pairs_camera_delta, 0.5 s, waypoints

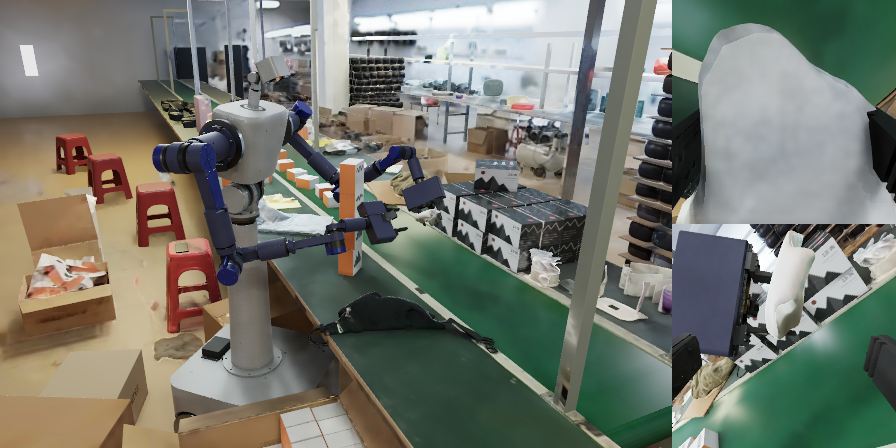R 229 -16 1807, 84 -9 54, 33 88 -36, 71. L 362 -16 1908, 25 93 -27, 82 -35 -46, 60. Camera 1333, 0 -94 -34

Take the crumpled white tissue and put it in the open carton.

R: position x=+17 y=-4 z=+13 rotation rx=+2.8 ry=-0.4 rz=+1.6 grip=-1 | L: position x=+1 y=+1 z=+3 rotation rx=+0.6 ry=-0.2 rz=+0.4 grip=-6
